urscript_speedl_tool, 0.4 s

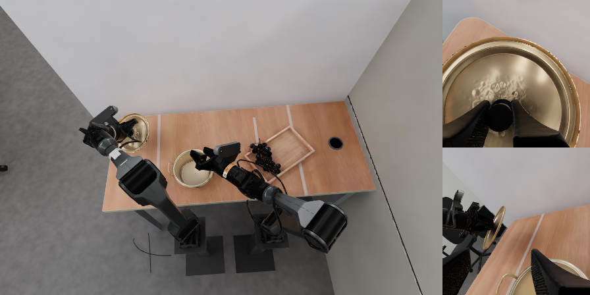R -90 788 389, -74 24 63, 61 62 48, 59. L -390 858 518, 7 83 55, 82 -36 45, 22. Camera 995, -2 89 46, 100 2 0

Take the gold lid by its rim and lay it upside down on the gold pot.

speedl(in_tool([0.001, -0.004, -0.001, 0.00, 0.01, -0.01]), a=5) # right
rq_move(103) # right
speedl(in_tool([-0.058, 0.088, -0.065, -0.30, 0.09, -0.14]), a=5) # left
rq_move(255) # left
